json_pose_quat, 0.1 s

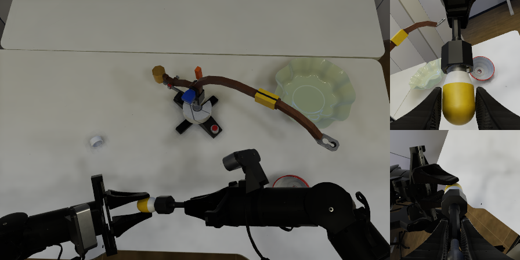R 201 -7 291, 2 86 -51, 40 -47 -78, 9. L 201 87 242, 35 -92 -16, -85 -24 -47, 28. Camera 106 -16 863, 38 3 -93, 9 -100 0
{"right": {"position": [0.201, -0.007, 0.291], "rotation": [0.483, -0.851, -0.173, -0.112], "gripper": 0.009}, "left": {"position": [0.201, 0.087, 0.242], "rotation": [0.228, 0.500, -0.573, 0.608], "gripper": 0.028}}

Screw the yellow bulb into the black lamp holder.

{"right": {"position": [0.203, -0.008, 0.290], "rotation": [0.496, -0.863, 0.083, 0.038], "gripper": 0.000}, "left": {"position": [0.203, 0.087, 0.241], "rotation": [0.225, 0.502, -0.573, 0.607], "gripper": 0.024}}
